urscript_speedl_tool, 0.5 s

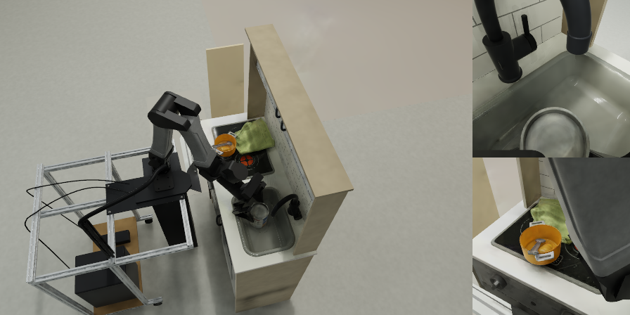R 75 1146 557, 73 54 -42, -50 0 -86, 73. Camera 1135, 0 82 57, 100 0 0

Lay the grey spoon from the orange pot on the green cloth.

speedl(in_tool([0.074, -0.017, -0.177, 0.21, -0.27, -0.35]), a=5)
rq_move(2)
